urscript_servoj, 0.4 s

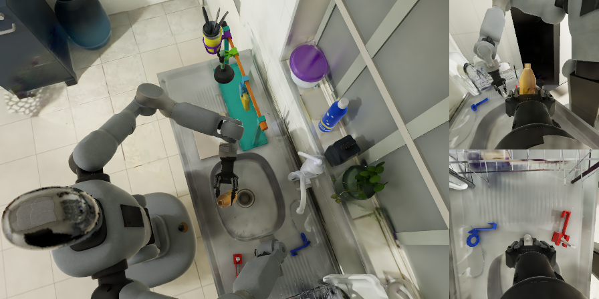R joints -132 -67 53 88 -117 20 36, 493 -244 21, 0 -1 -100, -100 1 0, 25. L joints 17 -45 34 -81 -43 -14 75, 392 -13 161, -35 -89 -30, -89 42 -20, 53. Camera 347 -166 1444, 8 28 -96, 96 -29 0
servoj([-2.3118, -1.1738, 0.9314, 1.5388, -2.0427, 0.3507, 0.6273]) # right
rq_move(192) # right
servoj([0.2972, -0.7937, 0.5946, -1.4200, -0.7443, -0.2419, 1.3071]) # left
rq_move(121) # left

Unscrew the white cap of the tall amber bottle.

servoj([-2.3247, -1.1759, 0.9327, 1.5280, -2.0428, 0.3484, 0.6283]) # right
rq_move(255) # right
rq_move(224) # left
